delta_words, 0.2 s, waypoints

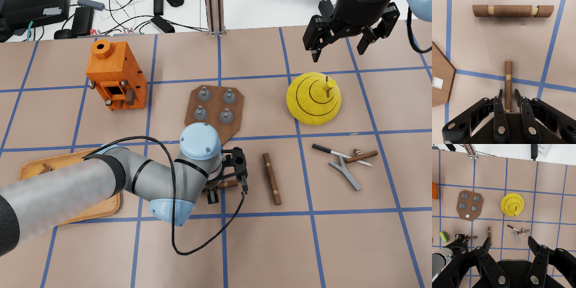R 221 444 399, 4 100 7, 99 -5 11, 88. L -54 781 226, 0 100 0, 17 0 -99, 34. Camera 798, -5 91 42, 100 5 0

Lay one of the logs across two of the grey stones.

L left 1 down 2 away 1 tipaway 0 close 4
